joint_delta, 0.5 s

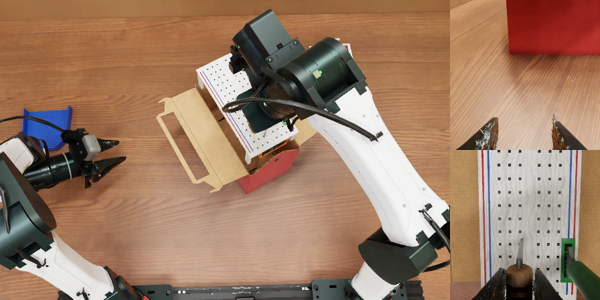R joints 35 106 123 -88 2 7, 320 -34 299, 29 15 -95, 47 -88 0, 16. L joints 33 115 63 -58 68 112, 320 272 98, 39 -85 -35, -91 -42 1, 39. Camera 29 36 910, 33 -1 -94, -3 -100 0

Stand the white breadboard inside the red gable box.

R499442370582499504484 L500500500500500500501
